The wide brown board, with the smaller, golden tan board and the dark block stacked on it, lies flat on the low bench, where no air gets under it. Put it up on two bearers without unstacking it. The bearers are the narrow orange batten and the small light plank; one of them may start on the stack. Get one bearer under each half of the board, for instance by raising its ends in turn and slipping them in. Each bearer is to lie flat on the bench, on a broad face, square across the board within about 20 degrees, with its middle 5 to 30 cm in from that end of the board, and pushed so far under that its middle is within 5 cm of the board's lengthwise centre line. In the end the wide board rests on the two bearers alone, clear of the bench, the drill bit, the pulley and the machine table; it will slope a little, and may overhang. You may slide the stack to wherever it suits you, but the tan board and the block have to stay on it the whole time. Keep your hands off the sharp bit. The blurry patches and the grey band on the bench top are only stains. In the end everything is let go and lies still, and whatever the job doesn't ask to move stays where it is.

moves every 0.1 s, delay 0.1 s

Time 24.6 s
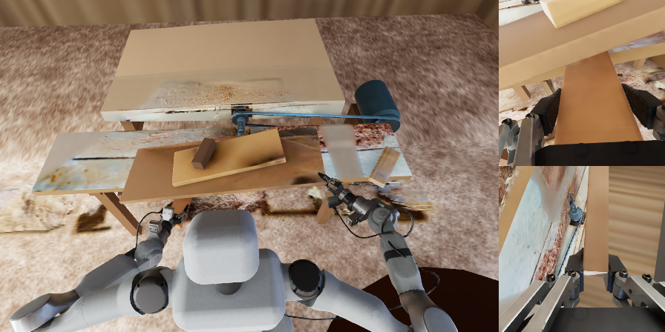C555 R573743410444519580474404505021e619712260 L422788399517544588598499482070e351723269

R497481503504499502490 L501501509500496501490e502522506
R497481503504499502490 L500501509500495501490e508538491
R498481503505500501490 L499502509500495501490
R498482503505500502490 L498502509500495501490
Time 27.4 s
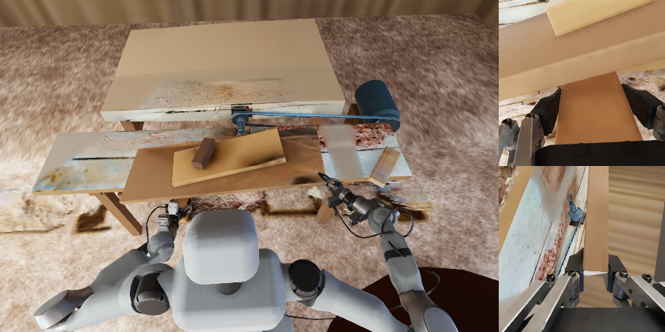C555 R573743410444520580474404505021e619712260 L422788405506544589600500494070e355740274

R497482502504500502490 L498502500
R497482502504500502490 L498502500
R497481503505499502490 L498502500500500500523
R498481503505499502490 L498502500500500500523
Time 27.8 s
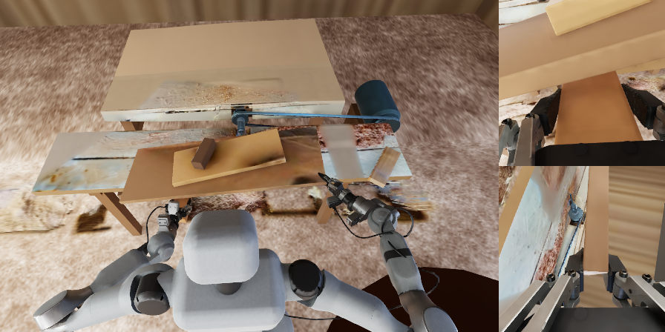C555 R573743410444520580474404505021e619712260 L422788405505544589600500494070e355740274

R498482503504500502490 L499502500500500500521
R498482503504500502490 L505496500501501500508
R498482503504500502490 L506495500
R497482503505500501490 L507495500
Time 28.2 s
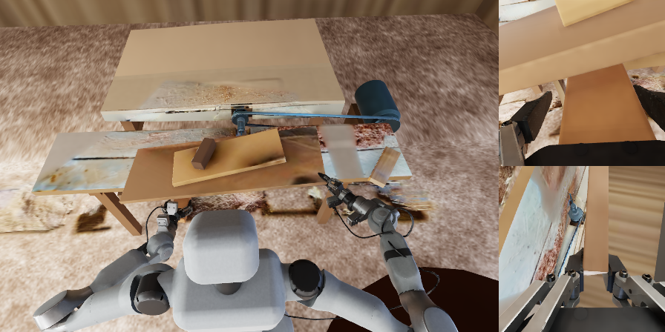C555 R573743410444520580474404505021e619712260 L420790405504545589600501496092e355740273

R497482503505500501490 L507495500
R497481502504499502490 L507495500
R497481502504499502490 L506494495498501499500
R498481502504499502490 L506493491495502499500
